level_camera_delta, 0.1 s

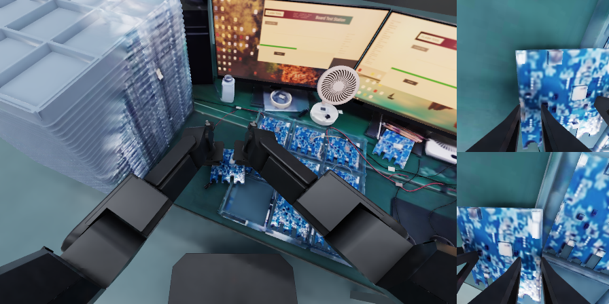R 50 612 322, -21 97 11, 97 22 -9, 23. L -45 618 324, 22 97 5, 97 -21 -8, 23. Base. Camera 677, 0 86 51, 100 0 0

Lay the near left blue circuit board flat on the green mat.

R500500500500500500499 L500500500500500500499 B508495512
